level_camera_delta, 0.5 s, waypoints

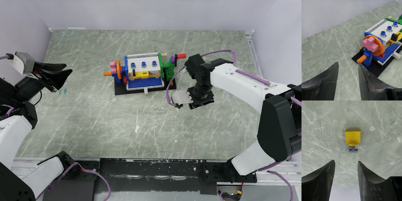R 229 666 285, 5 100 -2, -30 3 95, 37. L -300 489 333, 62 1 78, 78 0 -62, 32. Camera 720, 0 92 39, 100 0 0

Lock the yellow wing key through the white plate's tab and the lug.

R501497512505497501499 L500500500500500500499
